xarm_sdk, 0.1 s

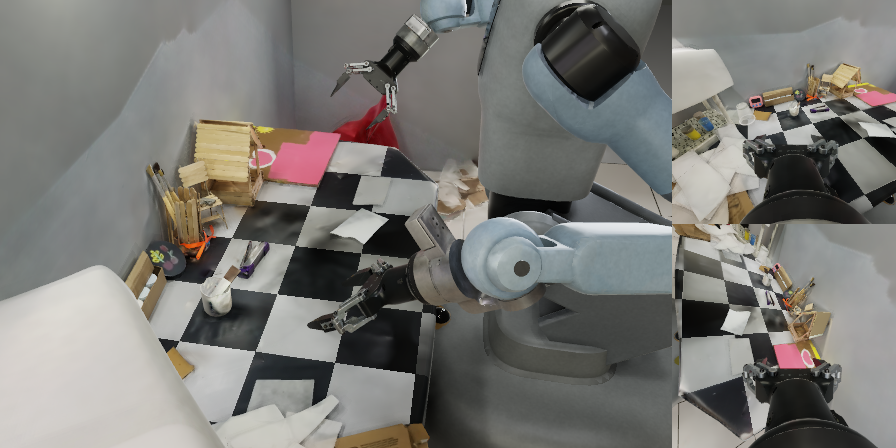R 364 -262 143, 61 41 -68, 79 -35 50, 104. L 300 326 136, 78 -23 -59, -30 -95 -3, 104. Camera 152 1050 817, 14 -80 -59, -98 -18 0
right.set_servo_cartesian([364.5, -262.1, 143.2, 143.6, -32.5, 87.8])
right.set_gripper_position(850)
left.set_servo_cartesian([300.4, 325.6, 135.8, -176.6, -54.0, -20.4])
left.set_gripper_position(850)

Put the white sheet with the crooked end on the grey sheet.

right.set_servo_cartesian([364.6, -238.4, 133.2, 143.8, -23.5, 102.2])
